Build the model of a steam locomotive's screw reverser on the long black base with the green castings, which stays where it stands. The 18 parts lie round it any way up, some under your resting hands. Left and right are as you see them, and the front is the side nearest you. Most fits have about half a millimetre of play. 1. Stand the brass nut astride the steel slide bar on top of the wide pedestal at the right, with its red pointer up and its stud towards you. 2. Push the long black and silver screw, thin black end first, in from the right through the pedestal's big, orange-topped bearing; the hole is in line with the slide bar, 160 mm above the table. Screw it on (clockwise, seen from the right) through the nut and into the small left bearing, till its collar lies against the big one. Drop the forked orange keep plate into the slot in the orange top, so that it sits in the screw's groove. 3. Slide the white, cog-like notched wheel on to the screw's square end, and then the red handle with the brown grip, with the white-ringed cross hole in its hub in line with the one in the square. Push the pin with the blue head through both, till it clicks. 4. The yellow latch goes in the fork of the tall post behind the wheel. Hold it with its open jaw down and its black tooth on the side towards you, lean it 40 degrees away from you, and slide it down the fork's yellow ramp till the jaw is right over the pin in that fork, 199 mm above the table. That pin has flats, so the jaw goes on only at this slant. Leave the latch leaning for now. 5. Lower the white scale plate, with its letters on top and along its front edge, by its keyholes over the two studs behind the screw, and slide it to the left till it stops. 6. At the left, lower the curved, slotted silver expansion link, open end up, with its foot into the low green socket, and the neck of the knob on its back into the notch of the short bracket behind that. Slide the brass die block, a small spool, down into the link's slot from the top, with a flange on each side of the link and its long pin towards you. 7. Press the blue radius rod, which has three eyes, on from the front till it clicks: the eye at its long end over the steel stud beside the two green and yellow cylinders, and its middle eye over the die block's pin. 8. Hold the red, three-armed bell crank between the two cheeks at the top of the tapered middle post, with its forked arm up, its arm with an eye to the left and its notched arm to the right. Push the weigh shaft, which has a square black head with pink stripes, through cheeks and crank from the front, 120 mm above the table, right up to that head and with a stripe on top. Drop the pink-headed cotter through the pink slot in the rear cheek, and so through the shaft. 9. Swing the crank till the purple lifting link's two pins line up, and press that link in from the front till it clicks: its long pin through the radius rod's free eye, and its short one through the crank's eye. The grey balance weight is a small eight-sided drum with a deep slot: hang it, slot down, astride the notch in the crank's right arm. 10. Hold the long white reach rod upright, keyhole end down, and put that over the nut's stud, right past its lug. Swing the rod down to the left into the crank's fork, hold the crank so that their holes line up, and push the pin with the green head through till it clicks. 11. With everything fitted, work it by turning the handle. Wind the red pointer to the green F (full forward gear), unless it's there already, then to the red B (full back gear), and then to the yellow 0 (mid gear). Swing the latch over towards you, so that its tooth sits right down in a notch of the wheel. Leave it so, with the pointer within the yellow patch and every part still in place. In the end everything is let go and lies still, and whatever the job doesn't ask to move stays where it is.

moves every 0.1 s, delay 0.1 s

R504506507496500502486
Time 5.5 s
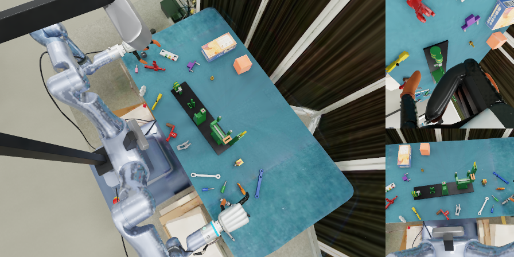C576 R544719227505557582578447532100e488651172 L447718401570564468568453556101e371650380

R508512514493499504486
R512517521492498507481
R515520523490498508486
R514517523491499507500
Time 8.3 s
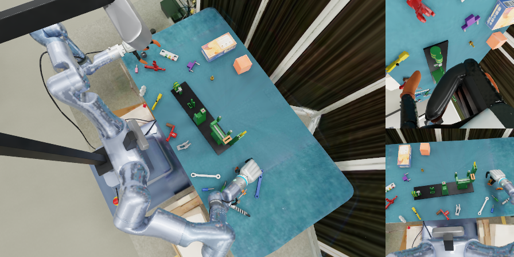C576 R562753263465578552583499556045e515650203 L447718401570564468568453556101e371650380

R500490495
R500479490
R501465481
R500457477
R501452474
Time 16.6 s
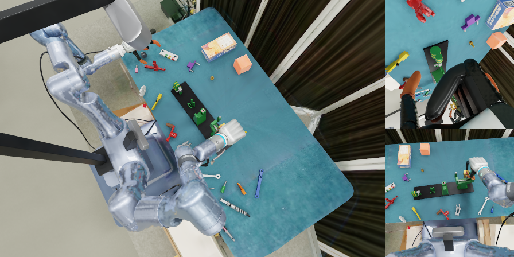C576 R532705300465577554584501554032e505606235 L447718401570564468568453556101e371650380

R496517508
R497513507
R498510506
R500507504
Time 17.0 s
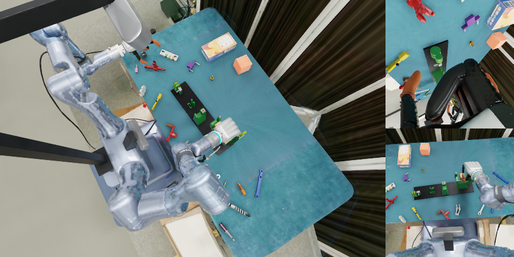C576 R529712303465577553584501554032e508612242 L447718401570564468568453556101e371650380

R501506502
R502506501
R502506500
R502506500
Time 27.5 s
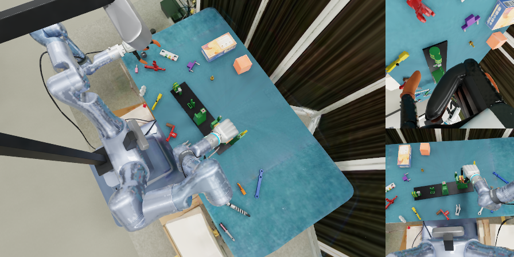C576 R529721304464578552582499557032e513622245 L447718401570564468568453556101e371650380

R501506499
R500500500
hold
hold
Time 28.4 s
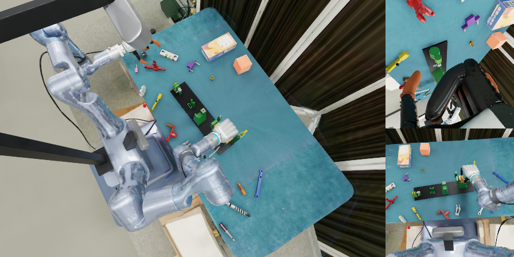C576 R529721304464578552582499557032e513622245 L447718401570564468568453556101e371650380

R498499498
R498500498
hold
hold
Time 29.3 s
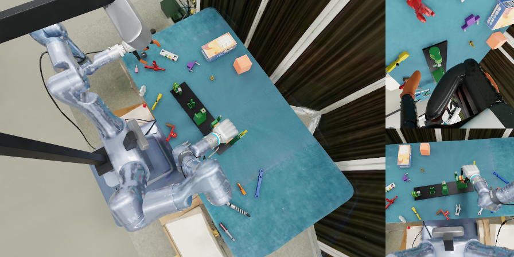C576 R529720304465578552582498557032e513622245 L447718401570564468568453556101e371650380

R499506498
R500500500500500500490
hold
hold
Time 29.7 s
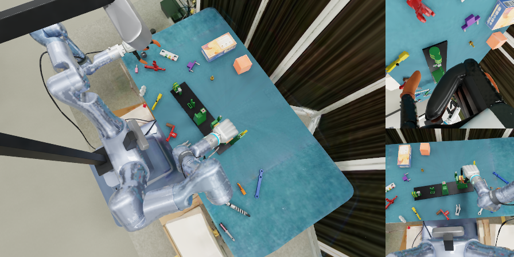C576 R529721304465578552582498558032e513623245 L447718401570564468568453556101e371650380

hold
R499499498
R498497497499501501490
R499498499499504501490
R500500501499507501490
R501500502500504500490
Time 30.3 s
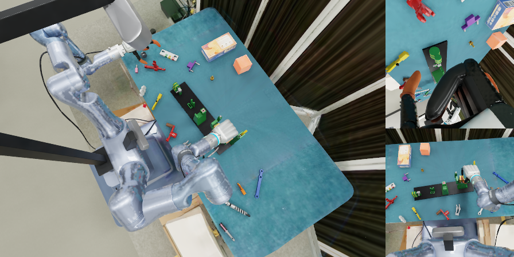C576 R529720304467578553584499554032e512622246 L447718401570564468568453556101e371650380

hold
hold
hold
hold
hold
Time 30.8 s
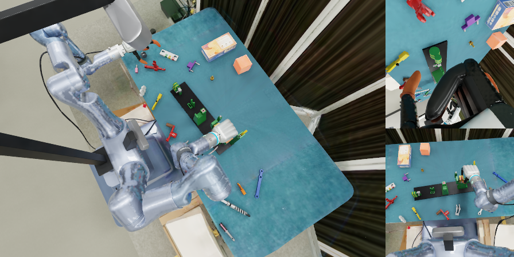C576 R529720304468578554585499552032e512622247 L447718401570564468568453556101e371650380

hold
R500502500
R500503500
R500505499
R500500500
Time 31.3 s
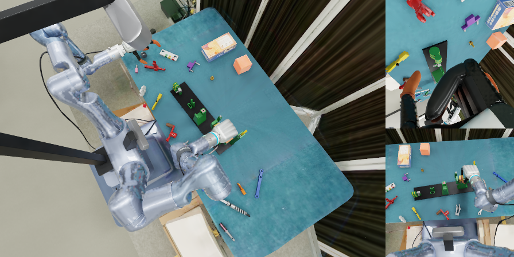C576 R529721304468578554585498552032e512623248 L447718401570564468568453556101e371650380

R500500500
R500500499
hold
hold
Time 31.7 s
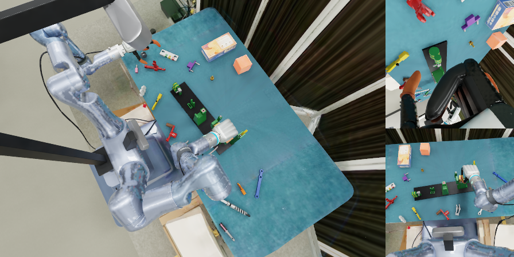C576 R530720304468578554585499552032e512623248 L447718401570564468568453556101e371650380

R499498499
R499497498
R497497499
R497498499
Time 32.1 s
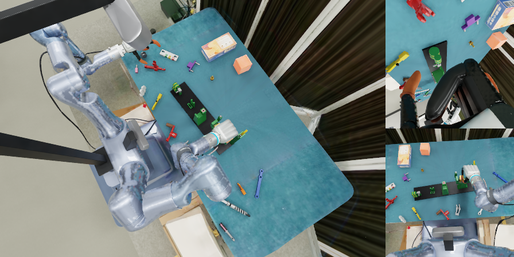C576 R529720304468578554585499552032e512622247 L447718401570564468568453556101e371650380

R498498500
R499498501
R500498501
R500498501
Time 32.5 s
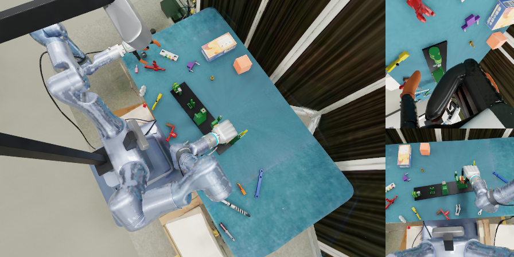C576 R529720303468578554585500552032e512622247 L447718401570564468568453556101e371650380

R500498502
R500498502
R500498501
R500498501
R500498502
R500498502
R500498502
R500498502
R500498502
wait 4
R500501500
R500503500
R500504500
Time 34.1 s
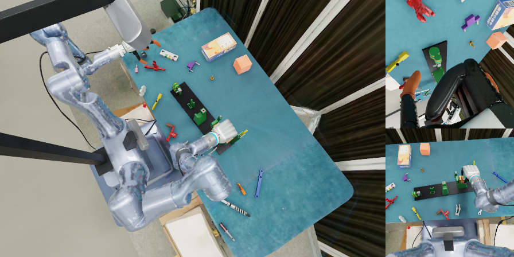C576 R528720304468578554585499552032e512622247 L447718401570564468568453556101e371650380

R501504499
R501505498
R501507498
R500500500500500500490
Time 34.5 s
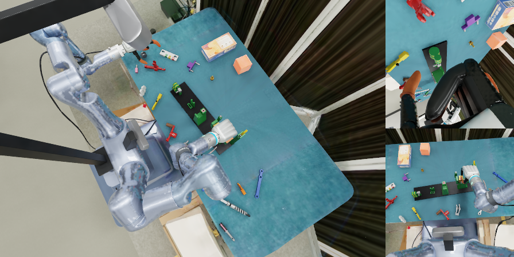C576 R529720305468577555585498552032e512623248 L447718401570564468568453556101e371650380

R500500500
hold
hold
hold
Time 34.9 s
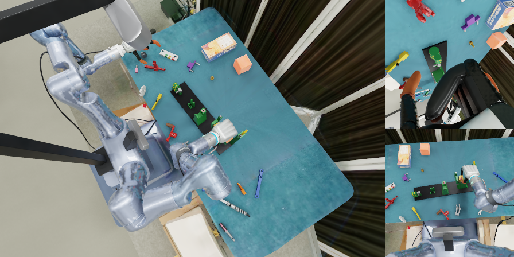C576 R529720305468577555585498552032e512623248 L447718401570564468568453556101e371650380

hold
R499500499
R499499498
R499498497
R499498497499500501490
R501499499499494501490
R503499502500486500490
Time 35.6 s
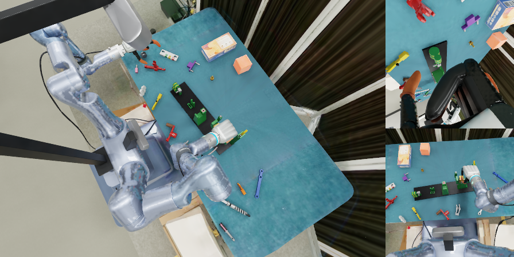C576 R528720304466578553584500554032e512622246 L447718401570564468568453556101e371650380

R505499500500491499490
R504499499
hold
hold
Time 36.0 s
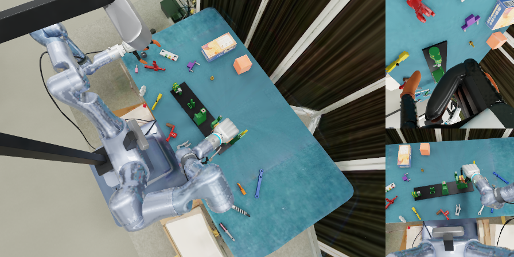C576 R529720304461578549578500562032e513621241 L447718401570564468568453556101e371650380

hold
R501502500
R501504500
R500504499
R501504499
R500505499
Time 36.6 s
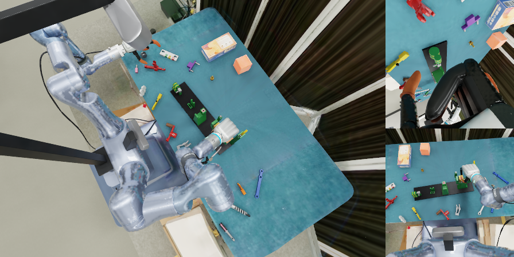C576 R530721305462578550578499562032e513622242 L447718401570564468568453556101e371650380

R500506499
R499505498
R500500500
R500500500
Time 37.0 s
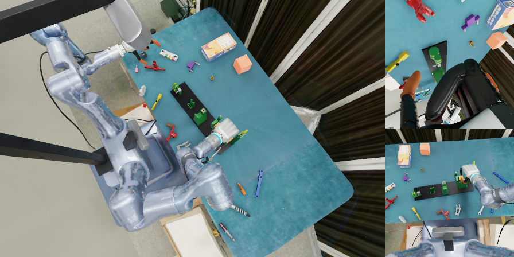C576 R530722305462578550578499562032e514623242 L447718401570564468568453556101e371650380

hold
hold
hold
R499503499
R499505498
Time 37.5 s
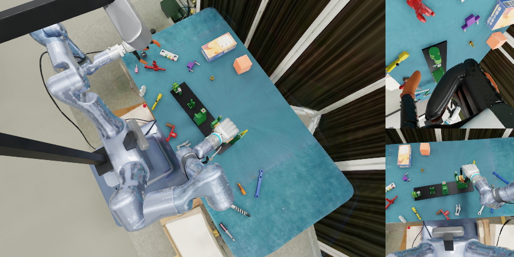C576 R530722305462578550578499562032e514623242 L447718401570564468568453556101e371650380

R499504498500500500514
R499503498500500500511
R499502498500500501508
R499502498
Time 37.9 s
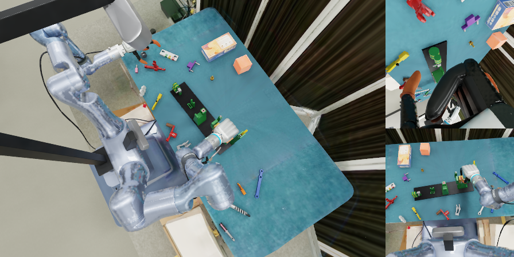C576 R530722305462578550578498562032e514624242 L447718401570564468568453556101e371650380

R499502498
R499502499
R499502498
R499501498
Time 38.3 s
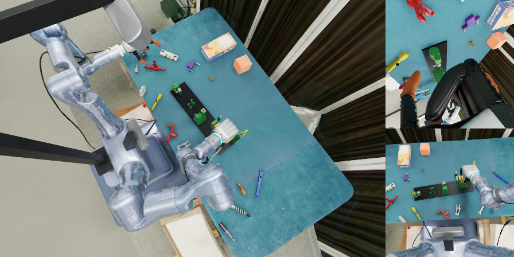C576 R530722305462578550578499562032e514624242 L447718401570564468568453556101e371649380

R499501498
R499501499
R499502499
R499502498
R499501498
R499501498
R499502499
R499502499
R499501498
R499501498
R499501498
R499501498
R499502499
R499502499
R499501499
R499501499
R499501499
R499502499
R499502499
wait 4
L505497499
L508495499
L509494499
L506497500
L505497500
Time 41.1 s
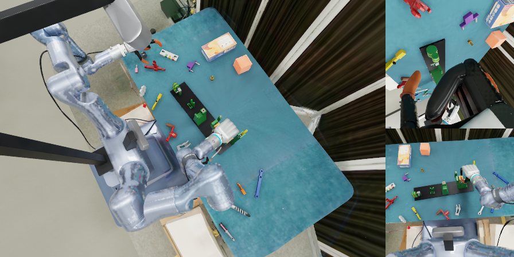C576 R530722305462578550578499562032e514624242 L450716400570564468568453556101e372648381

L505497500
L506496499
L507496499
L505497500
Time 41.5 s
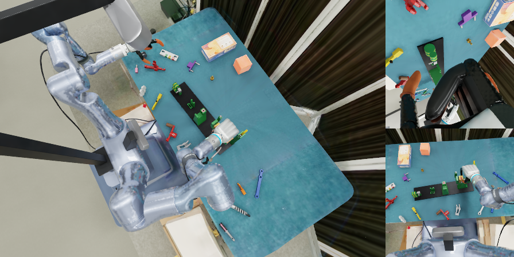C576 R530722304462578550578499562032e514624242 L452715400570564468568453556101e372648381

L502498501
hold
hold
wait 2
R500488498
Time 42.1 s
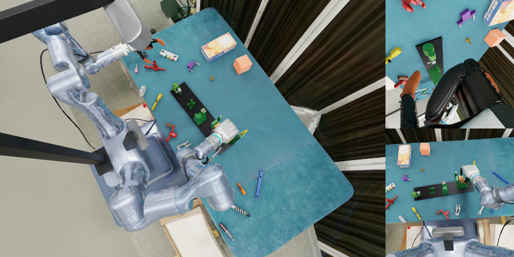C576 R530722304462578550578499562033e514623241 L453715400570564468568453556101e373647381

R500476497499500500500
R499476495493498503500
R498482495488497507500
R497488494487497509500
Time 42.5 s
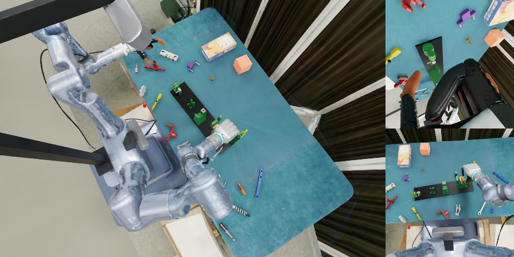C576 R528717301457580542577508563033e509613240 L453715400570564468568453556101e373647381

R497492493487497510500
R496494493488496512500
R495494494489496513500
R494494494491495514500
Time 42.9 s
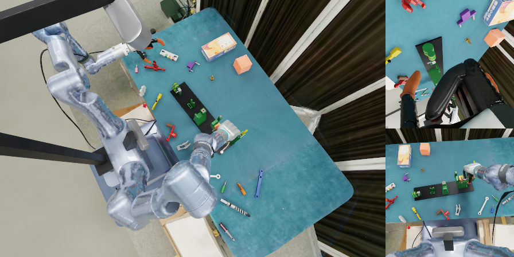C576 R526716295441579520569535564033e498602245 L453715400570564468568453556101e373647381

R493493496492494514500
R494494492492492514500
R493498486492489515500
R494500483495490516500
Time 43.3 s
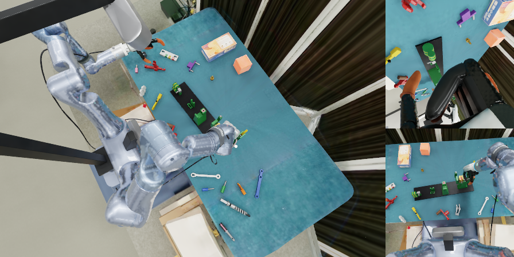C576 R523714292424565506553556564033e486603264 L453715400570564468568453556101e373647381

R494500483497491516500
R493500484500492517500
R492500486502492518500
R493500484505493517500
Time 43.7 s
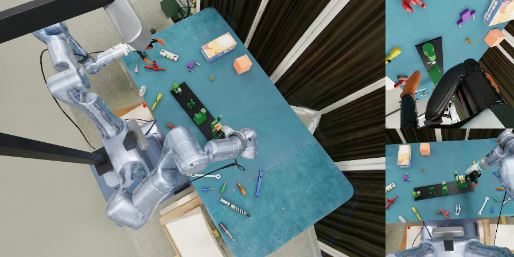C576 R520714286410544494529568568033e498612261 L453715400570564468568453556101e373647381

R492500484508494516500
R492499484511496515500
R492499485513497514500
R493499485515499512500
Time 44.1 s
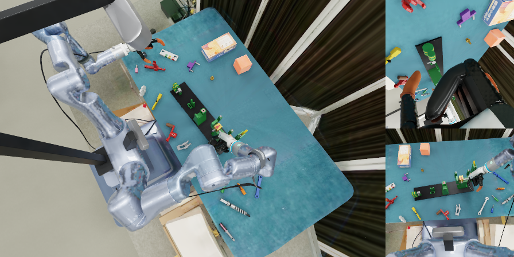C576 R516714278403523490507563578033e510623251 L453715400570564468568453556101e373647381

R493499485516500511500
R494499486517503509500
R494500487518505507500
R494499486518507504500
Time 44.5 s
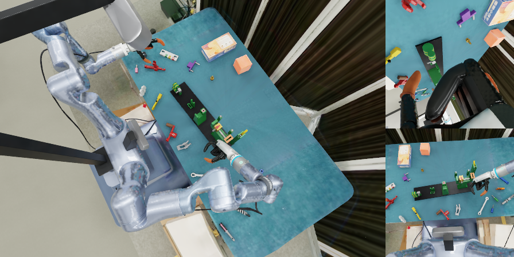C576 R512715272401510495499543590033e517632237 L453715400570564468568453556101e373647381

R494498486518508502500
R495497487517509500500
R495498487516510499500
R495498488515512497500
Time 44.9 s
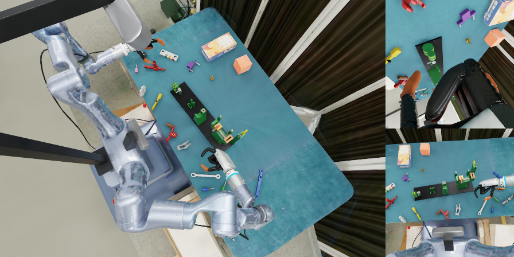C576 R509715265401508507508518598033e519637222 L453715400570564468568453556101e373647381

R495499487515513496500
R497499488513514495500
R496499488512515494500
R496498488510515492500
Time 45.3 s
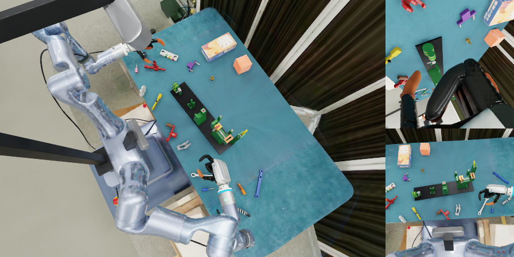C576 R506715260404512527526495596033e516639207 L453715400570564468568453556101e373647381

R496498487509515492500
R497498488508516492500
R496499488507516491500
R496499489505516491500
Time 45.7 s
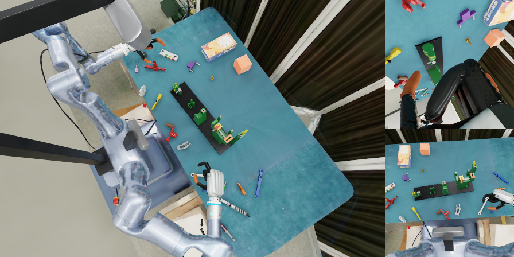C576 R503715255415519549545478587033e510642194 L453715400570564468568453556101e373647381

R496499489504517491500
R496499489503517490500
R495499489502517491500
R495499490500516491500
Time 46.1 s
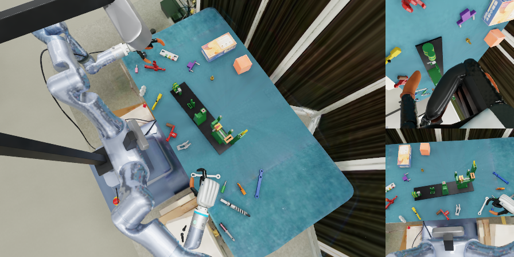C576 R501715251433528569560466572033e501646182 L453715400570564468568453556101e373647381

R495500490499516491500
R495499490499516491500
R495499491498516491500
R494499492497516491500
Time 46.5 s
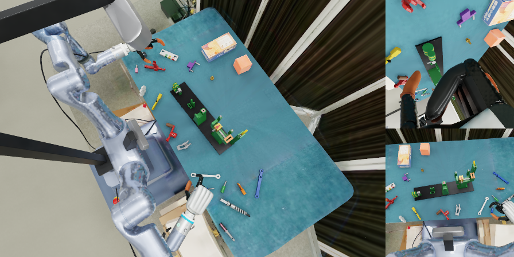C576 R499715246456538581569457558033e490650173 L453715400570564468568453556101e373647381

R494499491497516492500
R494499492496516492500
R495499493496514493500
R496498496498509496500
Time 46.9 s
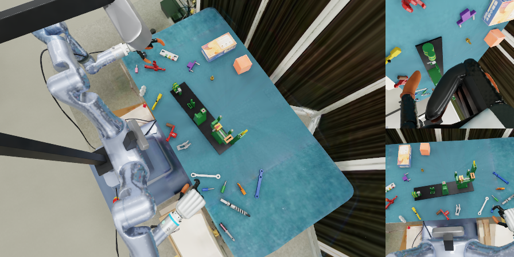C576 R497715242482548586575451544033e476656167 L453715400570564468568453556101e373647381

R497499496497508496500
R497499496495509495500
R497499497496508496500
R497499498497507496500
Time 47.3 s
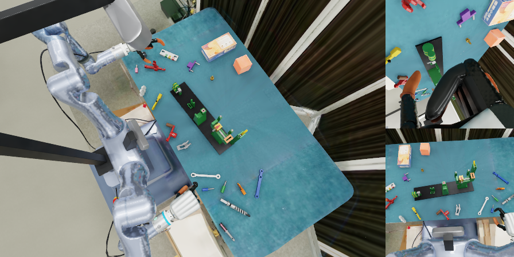C576 R496715240497554584578448536033e465660165 L453715400570564468568453556101e373647381

R498500497497507496500
R499499499499504498500
hold
hold
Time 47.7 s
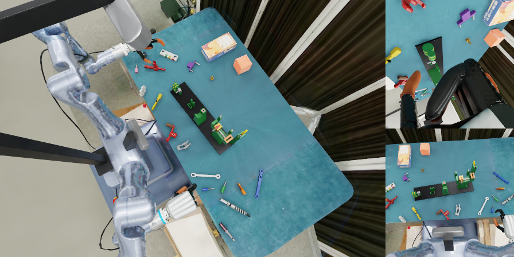C576 R495715239506557582579447531033e459662165 L453715400570564468568453556101e373647381

hold
hold
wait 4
R507506496496499499500
R515512493493498497500
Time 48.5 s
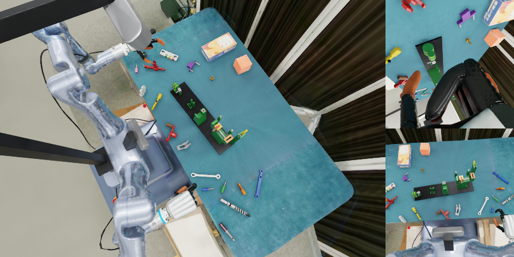C576 R495715239506557582578446532033e459662165 L453715400570564468568453556101e373647381

R519516490489498495500
R520517490485498494500
R521517490483498494500
R521517490483498494500
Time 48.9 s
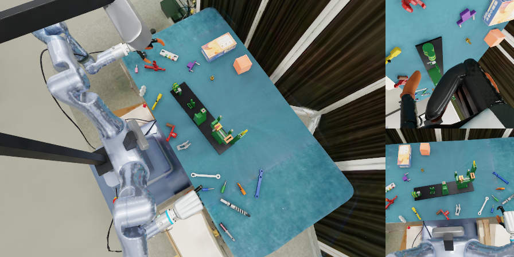C576 R503721235508571570573448544033e463661165 L453715400570564468568453556101e373647381

R521516490484498494496
R521517489484497494500
R521517489483497494500
R521517489482498493500
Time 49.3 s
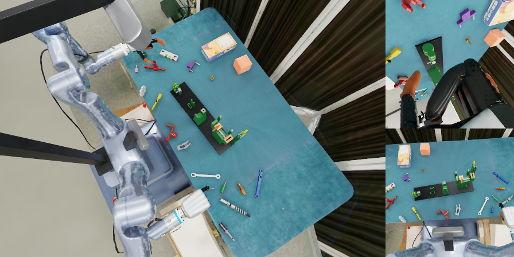C576 R512728231514585551566454559033e466660165 L453715400570564468568453556101e373647381

R521517490483498493500
R521518490484498494500
R521518490484498494500
R521518490483498494500
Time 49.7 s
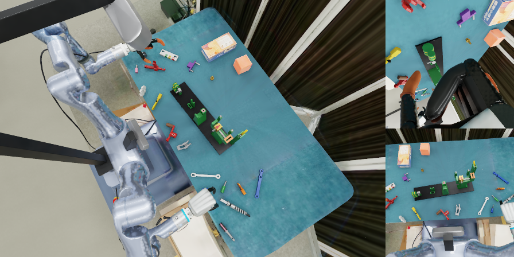C576 R521735226522594528559465572033e468661166 L453715400570564468568453556101e373647381

R521517491483497494500
R521517491484497494500
R521518490484498494500
R521518491484498494500
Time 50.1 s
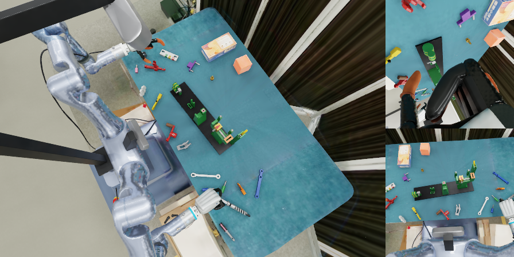C576 R530742222531595504553479582033e471664168 L453715400570564468568453556101e373647381

R521518491484498494500
R521518490484498494500
R520518491488499495500
R517517493493499497500
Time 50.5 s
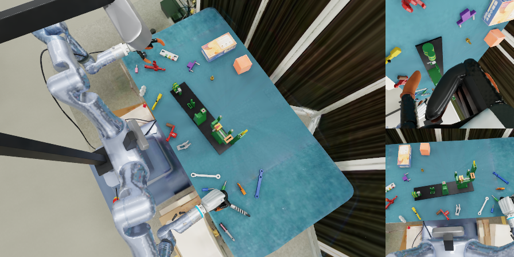C576 R538749217540590483549495587033e473669170 L453715400570564468568453556101e373647381

R514514494495499498500
R511511495496500499500
R507507498
R506507498
